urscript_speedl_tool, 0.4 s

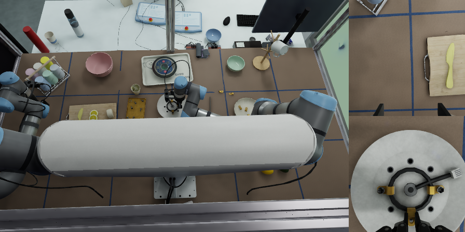R 47 1381 645, 0 100 0, -6 0 100, 15. L -808 1223 524, -2 99 -13, 100 2 -1, 88. Camera 1438, 1 93 37, 100 -1 0

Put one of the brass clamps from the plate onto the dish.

speedl(in_tool([0.002, 0.000, 0.000, 0.00, 0.00, 0.00]), a=5) # right
rq_move(254) # right
speedl(in_tool([0.000, 0.000, 0.000, 0.00, 0.00, 0.00]), a=5) # left
rq_move(0) # left
